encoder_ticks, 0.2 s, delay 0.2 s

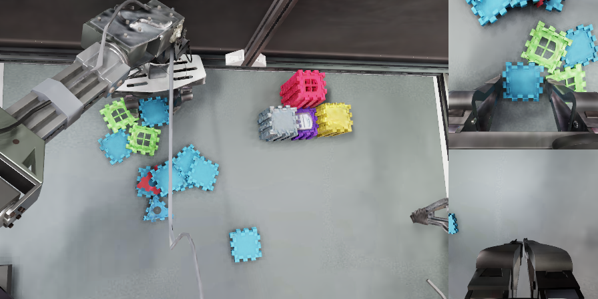R joints -44 -28 58 21 40 32, 133 -256 105, 8 43 -90, 2 -90 -43, 0. L joints 51 38 -10 -7 72 -52, 342 163 16, -25 3 -97, -20 98 8, 54. Camera 144 192 713, 16 -20 -96, -5 -98 20
1550,1728,2710,2288,2500,2414,0,2632,2477,1937,1966,2868,1461,54

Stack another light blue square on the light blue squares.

1550,1728,2710,2288,2500,2414,0,2631,2478,1931,1967,2873,1461,42
